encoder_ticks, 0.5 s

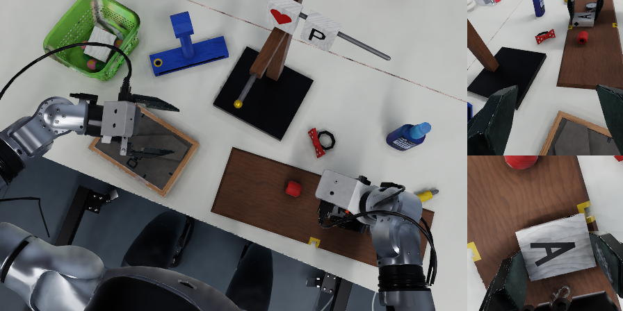R joints -44 -68 42 4 8 12 72, 270 -189 23, 1 33 -94, 100 -1 1, 56. L joints -31 95 -44 -12 -64 -17 -45, 259 125 138, 31 -87 -37, -95 -27 -16, 63. Camera 133 -37 833, 18 7 -98, 37 -93 0
1546,1271,2528,2097,2138,2185,2867,56,1690,3128,1544,1913,1318,1854,1540,63

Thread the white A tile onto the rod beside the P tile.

1547,1145,2419,1918,2175,2253,2784,45,1690,3128,1544,1913,1318,1854,1540,64
